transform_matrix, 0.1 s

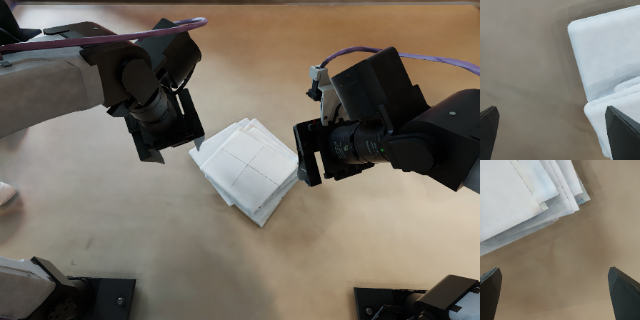R 238 -135 108, 37 29 -88, 38 -91 -15, 71. L 273 135 100, 22 5 -97, 39 -92 4, 70. Camera 47 -7 547, 42 4 -91, 3 -100 -3
right matrix: 0.850 0.375 0.370 0.238 0.276 -0.915 0.295 -0.135 0.449 -0.149 -0.881 0.108; gripper: 0.071
left matrix: 0.893 0.391 0.223 0.273 0.389 -0.920 0.054 0.135 0.226 0.039 -0.973 0.100; gripper: 0.070

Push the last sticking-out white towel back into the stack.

right matrix: 0.706 0.560 0.433 0.220 0.418 -0.823 0.384 -0.130 0.571 -0.090 -0.816 0.121
left matrix: 0.800 0.568 0.194 0.322 0.570 -0.820 0.050 0.128 0.187 0.070 -0.980 0.120
